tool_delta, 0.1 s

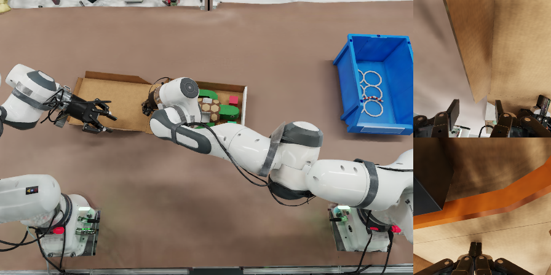R -265 1018 537, -60 77 24, -37 0 -93, 1. L -370 963 423, 71 68 -18, 12 13 98, 49. Camera 1036, 0 93 36, 100 0 0

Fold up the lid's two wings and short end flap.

R513501505500503499499 L500500502497499502501
